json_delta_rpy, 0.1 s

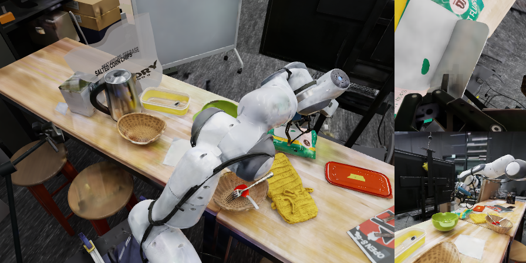R 773 91 101, 27 41 -87, 48 72 49, 89. Camera -95 -254 860, 45 52 -73, 75 -66 0

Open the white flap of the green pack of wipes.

{"arm": {"position": {"x": 2.6, "y": 1.9, "z": -0.5}}}
